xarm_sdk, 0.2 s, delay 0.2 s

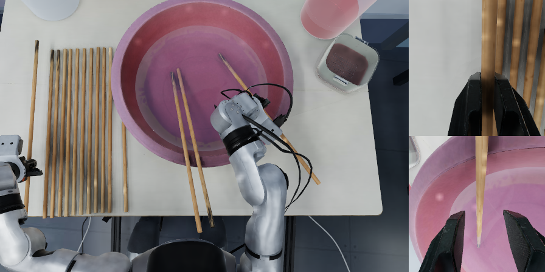R 376 -179 167, 28 -43 -86, -56 65 -51, 35. L 250 417 52, 31 2 -95, 7 -100 0, 9. Camera 155 4 859, 21 -7 -97, -1 -100 7
right.set_servo_cartesian([376.0, -179.4, 166.9, -149.3, -3.6, -141.2])
right.set_gripper_position(365)
left.set_servo_cartesian([250.3, 417.3, 51.6, 179.7, -18.0, 3.8])
left.set_gripper_position(94)

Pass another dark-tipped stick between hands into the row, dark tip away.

right.set_servo_cartesian([384.5, -189.8, 148.2, -149.3, -3.6, -141.3])
right.set_gripper_position(370)
left.set_servo_cartesian([244.7, 417.7, 35.0, 180.3, -18.0, 3.4])
left.set_gripper_position(5)
